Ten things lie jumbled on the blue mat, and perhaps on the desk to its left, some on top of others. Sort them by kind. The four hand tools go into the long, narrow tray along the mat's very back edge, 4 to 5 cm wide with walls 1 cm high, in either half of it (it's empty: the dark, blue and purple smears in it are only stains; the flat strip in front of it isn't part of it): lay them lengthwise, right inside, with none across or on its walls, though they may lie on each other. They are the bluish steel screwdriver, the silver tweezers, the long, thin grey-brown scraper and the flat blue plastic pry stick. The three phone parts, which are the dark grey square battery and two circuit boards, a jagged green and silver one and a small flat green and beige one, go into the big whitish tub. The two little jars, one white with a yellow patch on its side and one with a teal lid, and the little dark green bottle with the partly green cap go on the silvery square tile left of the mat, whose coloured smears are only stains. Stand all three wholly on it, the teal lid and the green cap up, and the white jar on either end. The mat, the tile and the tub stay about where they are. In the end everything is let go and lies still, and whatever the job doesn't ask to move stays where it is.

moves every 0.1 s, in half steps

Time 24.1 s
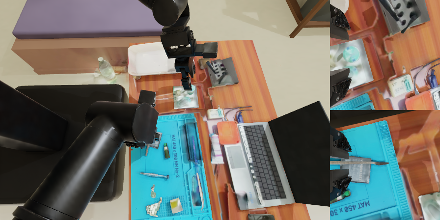C567 R482670293503599515599500483019e451558228 L530663352534594492478499402052e450552384

R498516504
R498542504
R496548498
R496542494
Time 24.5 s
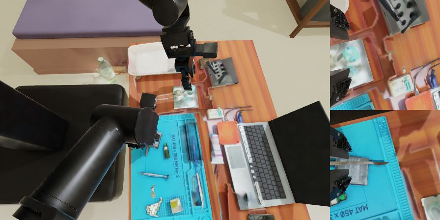C567 R482677294503599516598500482019e450559231 L530663352534594492478499402052e450552384

R498530498
R496522498
R496512500
R498508502
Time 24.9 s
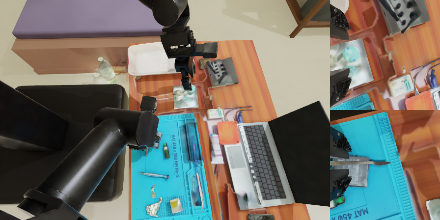C567 R482681293503599516598500482019e449560234 L530663352534594492478499402052e450552384

R500504502
hold
R498500502500500500481
R498500502500500500481
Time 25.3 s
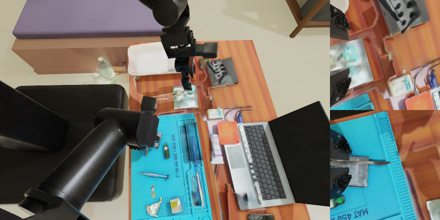C567 R482681293503599516598500482010e449560234 L530663352534594492478499402052e450552384

R498500502500500500487
R500500502500500500494
R500500500500500500494
R500500500500500500494
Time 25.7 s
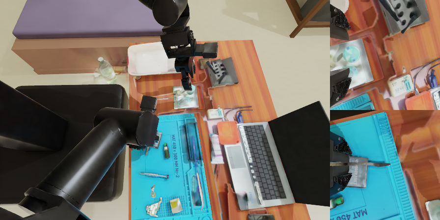C567 R482681294503599516598500482006e449560234 L530663352534594492478499402052e450552384

R500496498
R500492498
R500482500
R502472502
